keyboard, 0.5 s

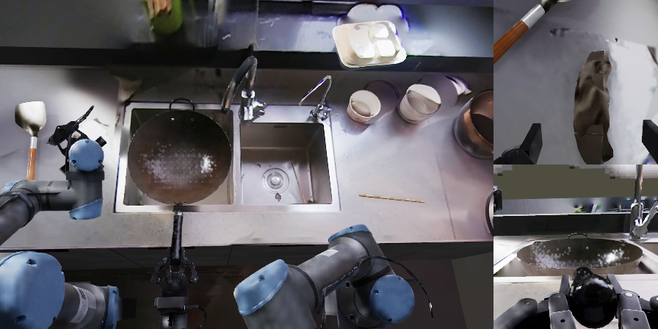R -123 1137 154, -3 0 100, 100 0 3, 36. L -425 1097 437, -37 86 34, 68 0 73, 88. Camera 1396, 7 93 36, 100 -8 0

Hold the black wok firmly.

R> x36 L> a4 f6 w11 k9 e12 j2 x1
